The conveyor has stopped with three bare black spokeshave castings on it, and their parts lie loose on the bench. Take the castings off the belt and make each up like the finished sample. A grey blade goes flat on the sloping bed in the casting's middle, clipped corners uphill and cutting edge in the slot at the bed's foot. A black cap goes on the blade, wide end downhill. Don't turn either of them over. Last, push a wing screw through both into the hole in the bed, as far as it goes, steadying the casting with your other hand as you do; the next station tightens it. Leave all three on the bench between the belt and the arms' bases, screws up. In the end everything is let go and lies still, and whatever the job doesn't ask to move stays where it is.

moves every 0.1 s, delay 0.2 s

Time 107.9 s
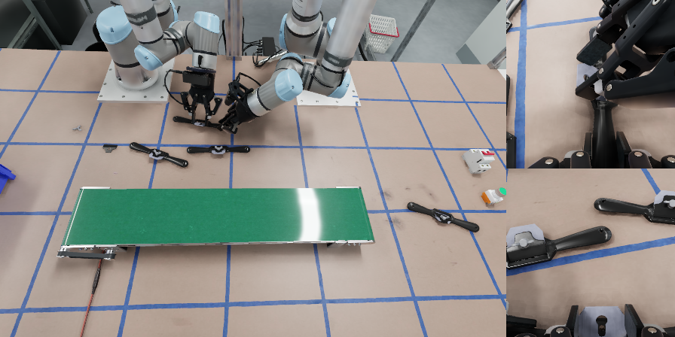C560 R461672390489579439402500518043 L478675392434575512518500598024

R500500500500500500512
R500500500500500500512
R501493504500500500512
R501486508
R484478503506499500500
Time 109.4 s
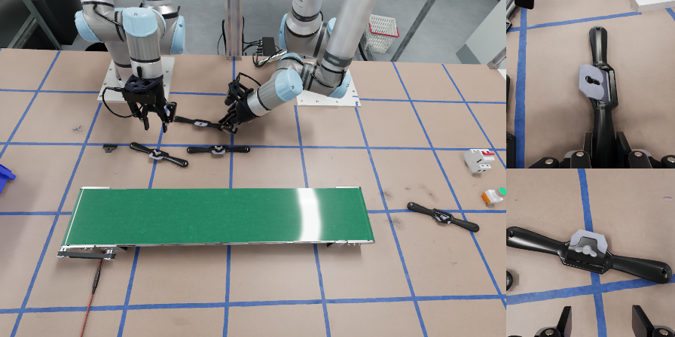C560 R426666375493595470401496510055 L478675392434575512518500598024

R407509478523495495500
R426507486518496496500
R443505491514497497500
R463503495509498498500
R477502498505498499500
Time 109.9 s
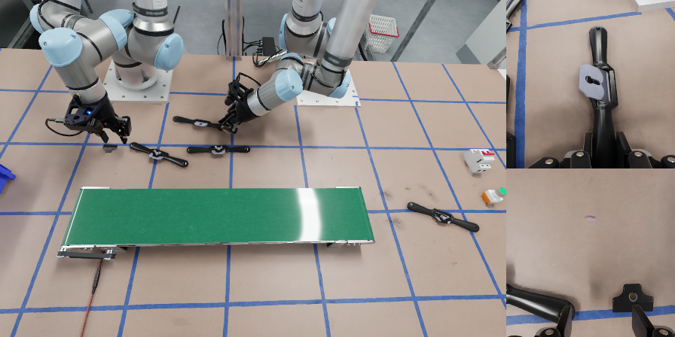C560 R397668366499600494400499503055 L478675392434575512518500598024

R487501499503499499500
R494500499
R497500500
hold
hold
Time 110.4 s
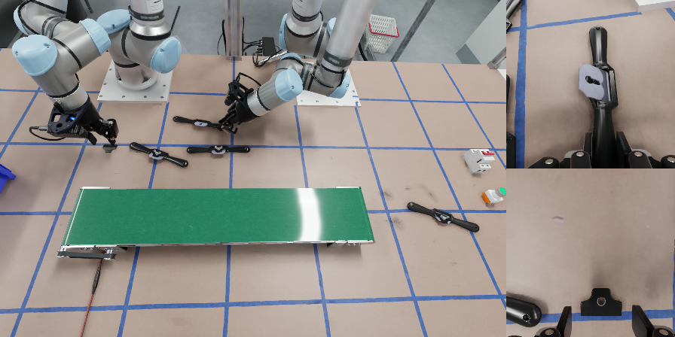C560 R390669365500600500400500501055 L478675392434575512518500598024

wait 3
R500506500
R500513500
R500521500
R501527500
R501525500
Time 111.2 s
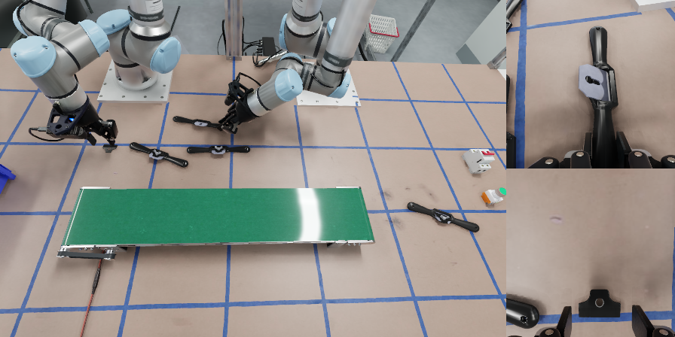C560 R390669365500600500400500501055 L478675392434575512518500598024

R501521500
R501514501
R501508501
R501504501
R501502501
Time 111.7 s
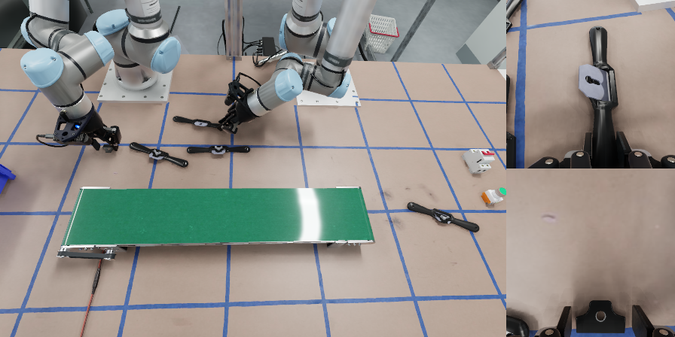C560 R390676365500600500400500501055 L478675392434575512518500598024

hold
hold
hold
hold
hold
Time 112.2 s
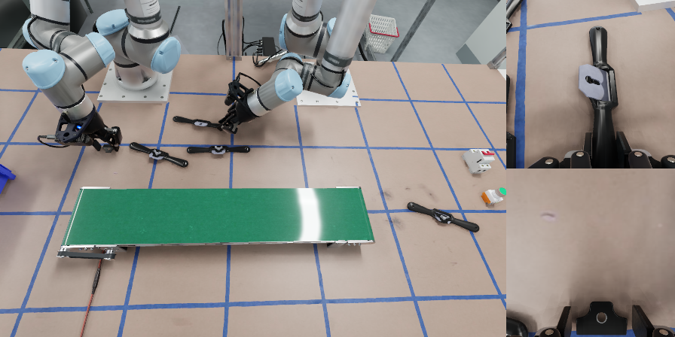C560 R390677365500600500400500501055 L478675392434575512518500598024

R500500500500500500460
R500500500500500500460
R500500500500500500460
hold
R501492500500500500460
R502484500499500500460
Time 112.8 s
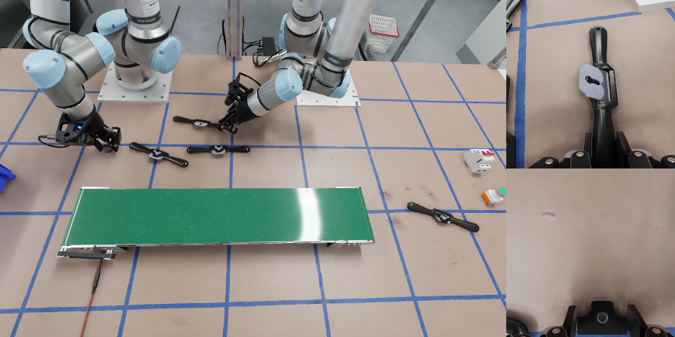C560 R390677365500600500400500501047 L478675392434575512518500598024

R522476503494502501460
R542470506489503502460
R566471511483504503490
R584475516480505503490
R594481520477506503490
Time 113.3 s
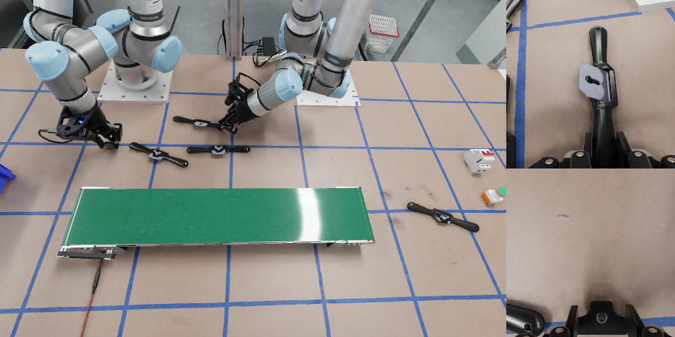C560 R394672366499600496400499502044 L478675392434575512518500598024

R599486523475506503490
R600490531474506502490
R600493537473506502490
R597494549474506501490
R594494559475506500490
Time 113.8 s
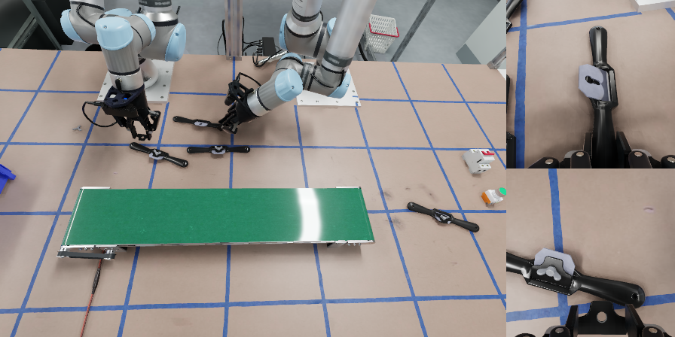C560 R422667371494596474400496509044 L478675392434575512518500598024

R587493569476505500490
R582493575478505500490
R570493573480504499490
R562492568482503499490
R547494555486502499490
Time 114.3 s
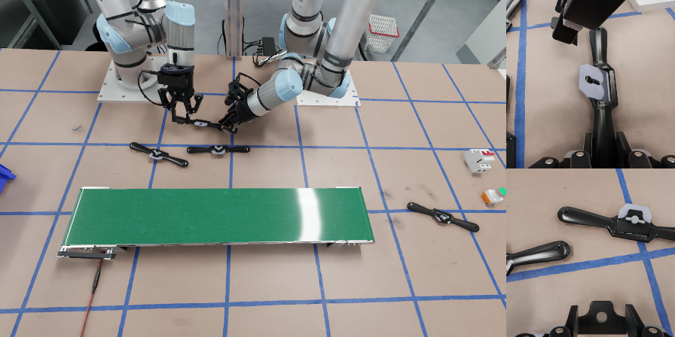C560 R449666389490587452401497515043 L478675392434575512518500598024

R535495542490501499490
R522496527493500500490
R513498516496500500490
R507499508
R504499504
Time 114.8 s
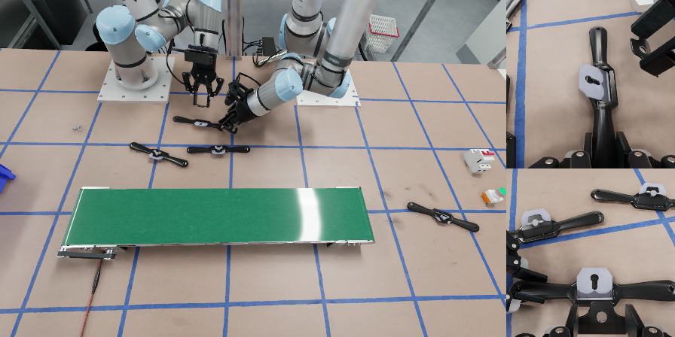C560 R463664404489580440402500518043 L478675392434575512518500598024

R502500502
hold
hold
hold
hold
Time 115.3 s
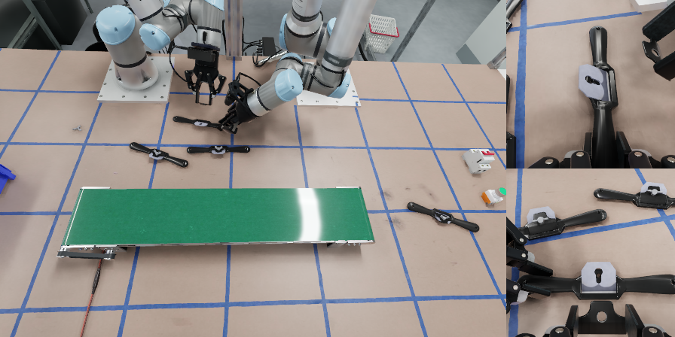C560 R464664406489579439402500518043 L478675392434575512518500598024

hold
R499502495500499499490
R499504491500498497490
R497509483499496495490
R496514476499494493490
R495518471498493491490
R494520468498493491490
R494519472498494492490
